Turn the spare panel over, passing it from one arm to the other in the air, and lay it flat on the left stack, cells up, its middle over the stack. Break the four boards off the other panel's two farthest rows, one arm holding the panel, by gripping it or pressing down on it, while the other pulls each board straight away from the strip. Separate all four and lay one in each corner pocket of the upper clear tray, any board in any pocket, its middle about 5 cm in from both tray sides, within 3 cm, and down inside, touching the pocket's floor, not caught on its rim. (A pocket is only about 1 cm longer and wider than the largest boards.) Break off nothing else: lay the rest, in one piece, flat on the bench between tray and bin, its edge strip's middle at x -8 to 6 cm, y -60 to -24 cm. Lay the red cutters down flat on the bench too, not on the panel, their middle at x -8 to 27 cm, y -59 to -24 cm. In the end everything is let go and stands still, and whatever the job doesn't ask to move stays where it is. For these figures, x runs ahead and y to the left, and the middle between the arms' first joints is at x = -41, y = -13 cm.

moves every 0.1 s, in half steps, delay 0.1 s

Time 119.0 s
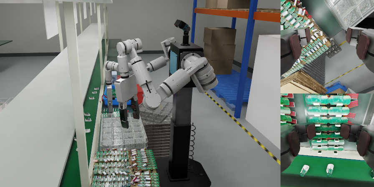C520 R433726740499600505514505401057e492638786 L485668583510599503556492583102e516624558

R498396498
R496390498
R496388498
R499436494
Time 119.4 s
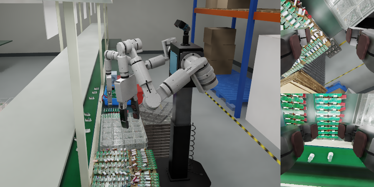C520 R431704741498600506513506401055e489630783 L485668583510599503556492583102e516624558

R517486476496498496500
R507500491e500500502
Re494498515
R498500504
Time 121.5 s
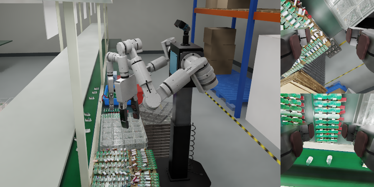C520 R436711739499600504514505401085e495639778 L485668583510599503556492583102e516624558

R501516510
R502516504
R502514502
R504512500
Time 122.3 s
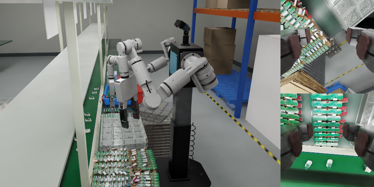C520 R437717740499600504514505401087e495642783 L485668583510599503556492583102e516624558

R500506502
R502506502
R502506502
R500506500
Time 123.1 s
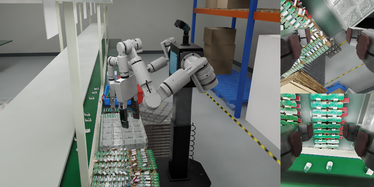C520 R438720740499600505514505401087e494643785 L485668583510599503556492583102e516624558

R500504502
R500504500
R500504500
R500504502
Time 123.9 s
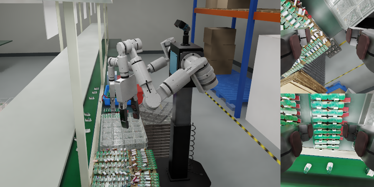C520 R438721741499600505514505401087e495644786 L485668583510599503556492583102e516624558

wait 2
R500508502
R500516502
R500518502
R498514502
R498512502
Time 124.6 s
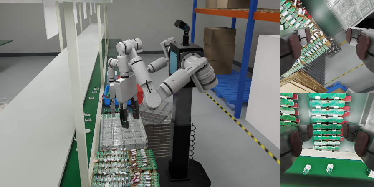C520 R438724741499600504514504401087e495645787 L485668583510599503556492583102e516624558

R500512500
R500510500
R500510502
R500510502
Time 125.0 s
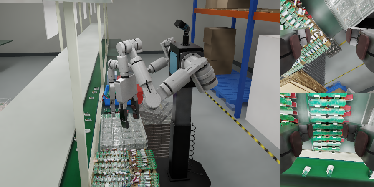C520 R438727741499600504514504401087e496646787 L485668583510599503556492583102e516624558

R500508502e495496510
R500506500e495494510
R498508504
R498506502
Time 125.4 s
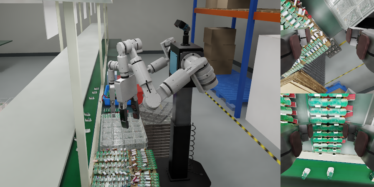C520 R438729741499600505514505401087e495646788 L485668583510599503556492583102e516624558

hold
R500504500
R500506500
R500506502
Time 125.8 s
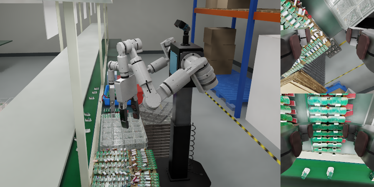C520 R437729741498600504514505401087e495646788 L485668583510599503556492583102e516624558

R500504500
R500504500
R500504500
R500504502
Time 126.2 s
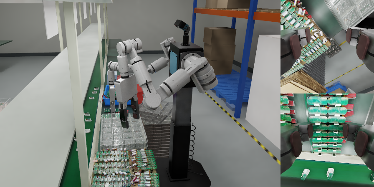C520 R438730741499600504514505401087e496646789 L485668583510599503556492583102e516624558

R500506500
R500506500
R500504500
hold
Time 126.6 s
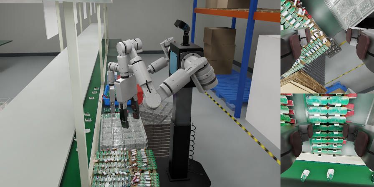C520 R438731741499600504513505401087e496647789 L485668583510599503556492583102e516624558

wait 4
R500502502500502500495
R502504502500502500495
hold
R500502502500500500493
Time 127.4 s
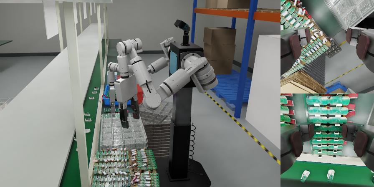C520 R438732741499600505513505401081e496647789 L485668583510599503556492583102e516624558

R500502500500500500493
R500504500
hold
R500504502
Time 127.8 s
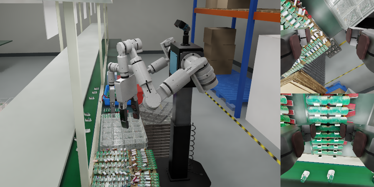C520 R438732741499600504513505401073e496647789 L485668583510599503556492583102e516624558

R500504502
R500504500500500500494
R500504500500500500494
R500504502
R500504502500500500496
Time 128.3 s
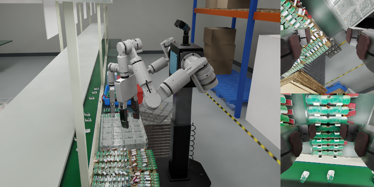C520 R438733741499600504513505401064e496647789 L485668583510599503556492583102e516624558

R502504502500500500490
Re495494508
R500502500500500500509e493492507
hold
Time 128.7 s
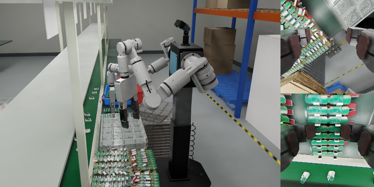C520 R438733741498600504513505401056e496647790 L485668583510599503556492583102e516624558

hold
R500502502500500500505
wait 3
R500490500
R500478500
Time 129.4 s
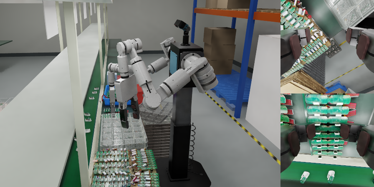C520 R438733742498600504513505401057e495647790 L485668583510599503556492583102e516624558

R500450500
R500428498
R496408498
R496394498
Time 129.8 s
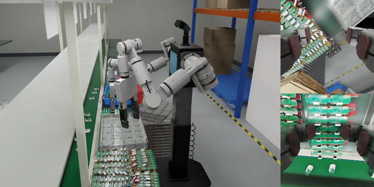C520 R438722743499600505513505401057e493642790 L485668583510599503556492583102e516624558

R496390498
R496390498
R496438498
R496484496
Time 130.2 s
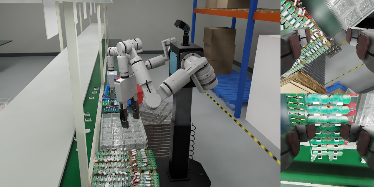C520 R437700742498600505513505401057e488632788 L485668583510599503556492583102e516624558

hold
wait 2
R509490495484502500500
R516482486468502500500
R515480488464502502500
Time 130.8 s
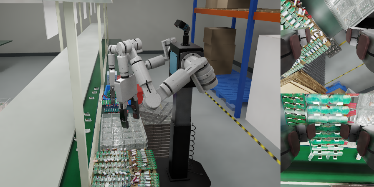C520 R439697740498600496513496401057e488634791 L485668583510599503556492583102e516624558

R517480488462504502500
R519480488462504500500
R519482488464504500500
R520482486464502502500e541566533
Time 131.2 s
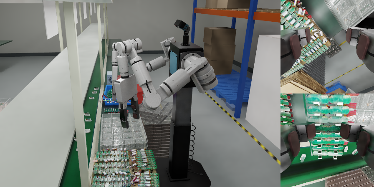C520 R443693737497595468511469406057e493646804 L485668583510599503556492583102e516624558

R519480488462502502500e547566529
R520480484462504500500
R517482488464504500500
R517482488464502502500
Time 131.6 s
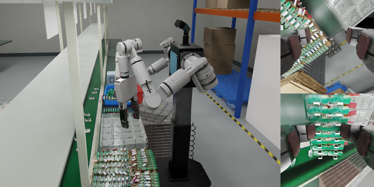C520 R447688733495582443510444418057e503660811 L485668583510599503556492583102e516624558

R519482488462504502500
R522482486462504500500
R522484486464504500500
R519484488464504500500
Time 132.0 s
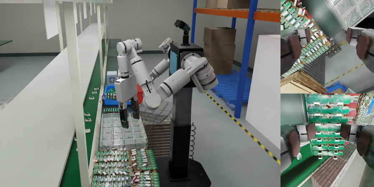C520 R451683730492562422509423437057e517672815 L485668583510599503556492583102e516624558

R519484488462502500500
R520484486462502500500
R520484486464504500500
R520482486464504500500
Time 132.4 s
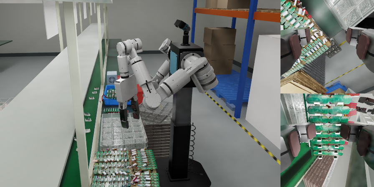C520 R455679727490538408510408461057e532681814 L485668583510599503556492583102e516624558

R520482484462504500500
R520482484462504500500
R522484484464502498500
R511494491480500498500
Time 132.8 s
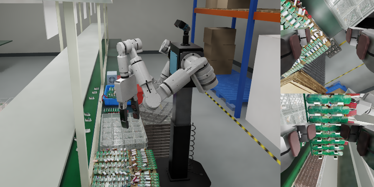C520 R459674723488510401511401488057e545687808 L485668583510599503556492583102e516624558

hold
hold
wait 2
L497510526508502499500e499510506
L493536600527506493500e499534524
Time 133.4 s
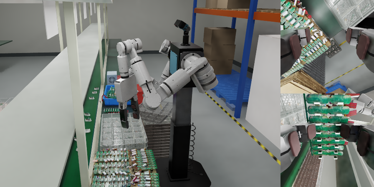C520 R460674722488505401509401494057e548688806 L485669584510599504556491583102e516626559

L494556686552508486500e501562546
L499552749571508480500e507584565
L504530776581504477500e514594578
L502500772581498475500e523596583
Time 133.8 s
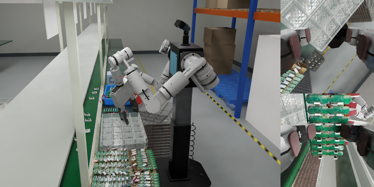C520 R460674722488505401509401494057e548688806 L484678627521587544557452567102e517638569

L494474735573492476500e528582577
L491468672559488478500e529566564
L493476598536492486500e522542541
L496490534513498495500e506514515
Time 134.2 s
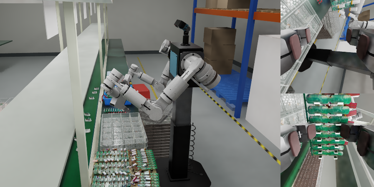C520 R460674722488505401509401494057e548688806 L482673672529552581543418538102e522654583

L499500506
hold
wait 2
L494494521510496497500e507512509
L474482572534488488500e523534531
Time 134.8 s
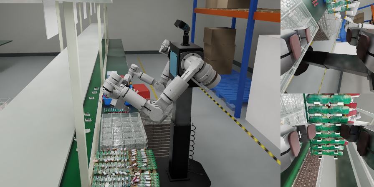C520 R460674722488505401509401494057e548688806 L481672675528547583542416534102e524656586

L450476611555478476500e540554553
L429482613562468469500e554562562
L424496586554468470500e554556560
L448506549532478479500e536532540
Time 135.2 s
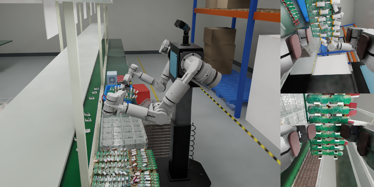C520 R460674722488505401509401494057e548688806 L469668696515508598523403504102e531666595

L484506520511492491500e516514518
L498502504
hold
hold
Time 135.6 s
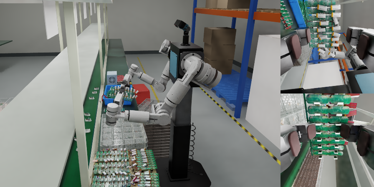C520 R460674722488505401509401494057e548688806 L464669700509497600516401496102e535670600

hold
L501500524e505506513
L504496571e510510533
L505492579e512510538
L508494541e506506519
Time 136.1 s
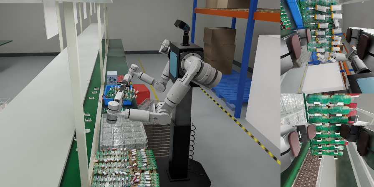C520 R460674722488505401509401494057e548688806 L464668709508497600517402496102e536670603

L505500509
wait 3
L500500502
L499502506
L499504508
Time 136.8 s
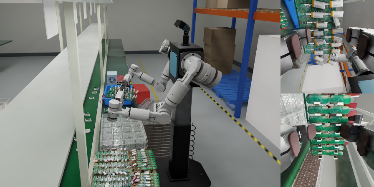C520 R460674722488505401509401494057e548688806 L465668713509497600517402495102e536671605

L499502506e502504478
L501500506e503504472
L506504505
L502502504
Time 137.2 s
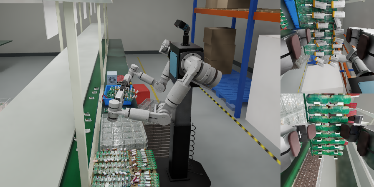C520 R460674722488505401509401494057e548688806 L465668714509497600516401496102e536671602

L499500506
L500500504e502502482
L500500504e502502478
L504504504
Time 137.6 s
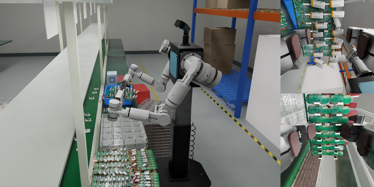C520 R460674722488505401509401494057e548688806 L465668715509497600516401495102e536671601

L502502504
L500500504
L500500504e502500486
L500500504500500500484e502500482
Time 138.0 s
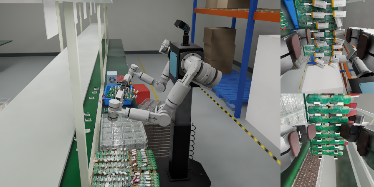C520 R460674722488505401509401494057e548688806 L465668716508497600516401495102e536671600

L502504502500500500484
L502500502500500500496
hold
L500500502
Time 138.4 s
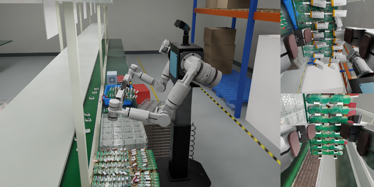C520 R460674722488505401509401494057e548688806 L465668717509497600517402495079e536671598

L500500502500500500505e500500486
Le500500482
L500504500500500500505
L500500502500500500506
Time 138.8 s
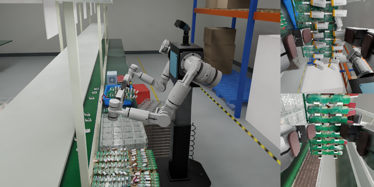C520 R460674722488505401509401494057e548688806 L465668717509497600517401495076e536671597

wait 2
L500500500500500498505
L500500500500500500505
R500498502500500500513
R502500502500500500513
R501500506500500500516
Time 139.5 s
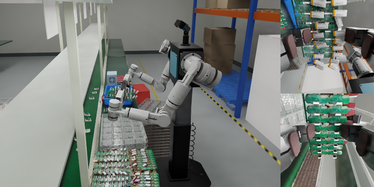C520 R460674722488505401509401494065e548688806 L465668717509497600516401495076e536671596

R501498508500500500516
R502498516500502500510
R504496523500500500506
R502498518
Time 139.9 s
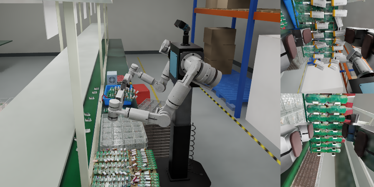C520 R460673725488504401510401494084e548688807 L465668717509497600516401495076e536671596

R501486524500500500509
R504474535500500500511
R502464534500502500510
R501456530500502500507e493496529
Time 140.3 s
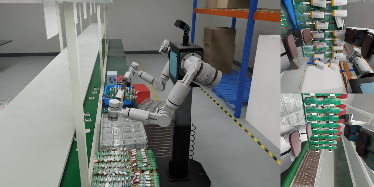C520 R461669730488504401509401495097e547688811 L465668717509497600516401495076e536671596

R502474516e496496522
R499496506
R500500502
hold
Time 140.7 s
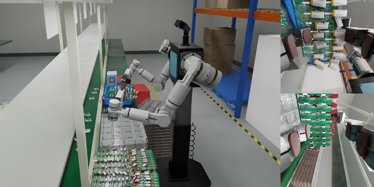C520 R461664734487504401510401495101e546687814 L465668717509497600516401495076e535670595

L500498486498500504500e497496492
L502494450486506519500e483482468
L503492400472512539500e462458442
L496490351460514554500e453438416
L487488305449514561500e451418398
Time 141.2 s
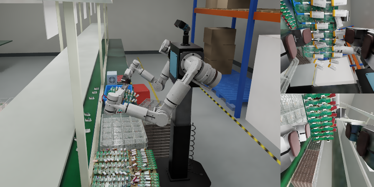C520 R461664734487504401510401495101e546687814 L466668701514514598536407508076e531664587

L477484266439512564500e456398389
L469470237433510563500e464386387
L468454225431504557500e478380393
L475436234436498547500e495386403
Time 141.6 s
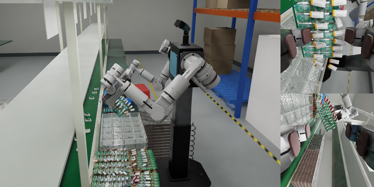C520 R461664734487504401510401495101e546687814 L463664650506562578574445539076e522643565

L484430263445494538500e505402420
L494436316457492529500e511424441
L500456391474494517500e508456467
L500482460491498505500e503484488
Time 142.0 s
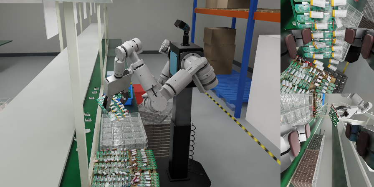C520 R461664734487504401510401495101e546687814 L460651604484585550582483555076e522625549

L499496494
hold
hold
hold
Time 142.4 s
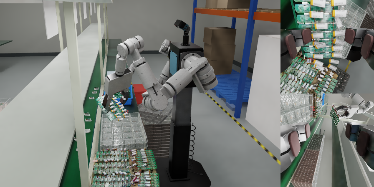C520 R461664734487504401510401495101e546687814 L460650601483586548581485556076e523623548

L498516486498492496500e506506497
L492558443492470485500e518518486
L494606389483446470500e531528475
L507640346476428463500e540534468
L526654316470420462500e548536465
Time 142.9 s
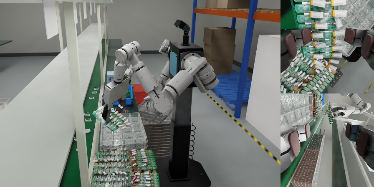C520 R461664734487504401510401495101e546687814 L459666584484592535558480579076e527626545

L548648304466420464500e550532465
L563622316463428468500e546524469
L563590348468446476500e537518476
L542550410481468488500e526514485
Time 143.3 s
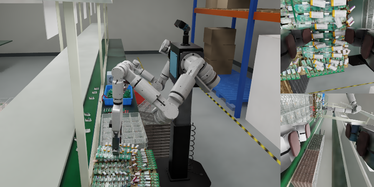C520 R461664734487504401510401495101e546687814 L469694545497600504502496600076e536633538

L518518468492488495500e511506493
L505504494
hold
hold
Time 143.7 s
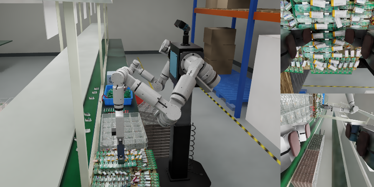C520 R461664734487504401510401495101e546687814 L473698537500600498492502600076e539634536

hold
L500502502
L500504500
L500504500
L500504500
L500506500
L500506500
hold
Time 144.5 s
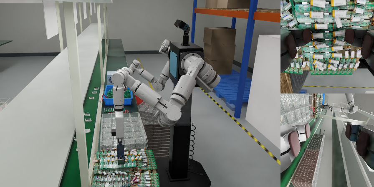C520 R461664734487504401510401495101e546687814 L472699537500600498492502600076e540634536

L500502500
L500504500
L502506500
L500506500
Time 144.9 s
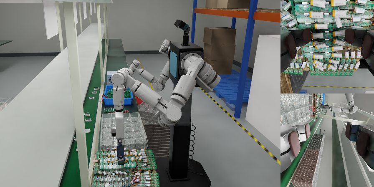C520 R461664734487504401510401495101e546687814 L473700537500600498492502600076e540635536

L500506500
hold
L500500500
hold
